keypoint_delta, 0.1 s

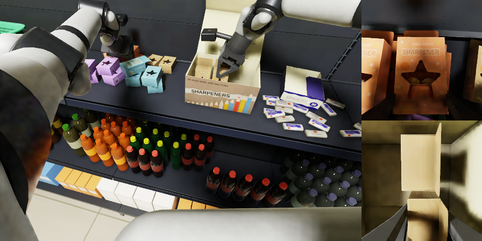R 131 319 522, -34 94 11, 27 -2 96, 35. L -211 335 669, 13 78 62, 98 0 -19, 47. Base. Camera 386, 0 73 69, 100 0 0

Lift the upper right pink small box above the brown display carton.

R500501500497500490503500510 L498500500496500501506500499 B500500500
